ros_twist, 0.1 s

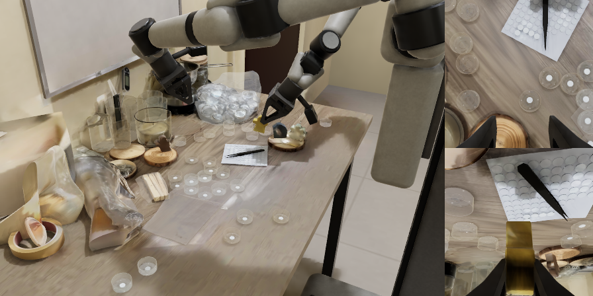R 340 -48 100, 54 19 -82, -25 97 6, 18. L 506 93 185, -31 -38 -87, -77 64 -1, 36. Camera -43 956 611, 40 -77 -49, -89 -46 0

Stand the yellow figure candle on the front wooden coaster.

right_twist: {linear: {x: 0.053, y: 0.074, z: -0.006}, angular: {x: 0.08, y: -0.14, z: 0.58}}
right_gripper: {position: 0.005}
left_twist: {linear: {x: 0.000, y: 0.000, z: 0.000}, angular: {x: 0.00, y: 0.00, z: 0.00}}
left_gripper: {position: 0.037}
